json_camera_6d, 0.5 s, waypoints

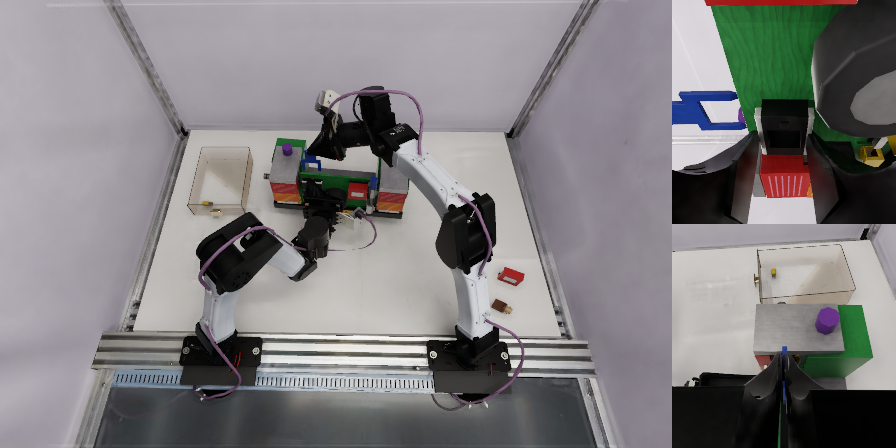R -60 -184 901, -96 3 28, 11 -87 48, 3. L -61 -97 992, 11 -86 50, 1 50 87, 39. Camera 956, -1 -50 -87
{"right": {"position": [-0.060, -0.184, 0.901], "rotation": [-0.264, -0.491, -0.830, 0.111, -0.870, 0.480], "gripper": 0.003}, "left": {"position": [-0.061, -0.097, 0.992], "rotation": [0.994, 0.091, -0.060, 0.006, 0.500, 0.866], "gripper": 0.039}}

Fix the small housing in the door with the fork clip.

{"right": {"position": [-0.061, -0.174, 0.914], "rotation": [-0.270, -0.500, -0.823, 0.111, -0.865, 0.490], "gripper": 0.000}, "left": {"position": [-0.062, -0.100, 0.994], "rotation": [0.993, 0.097, -0.065, 0.008, 0.500, 0.866], "gripper": 0.000}}
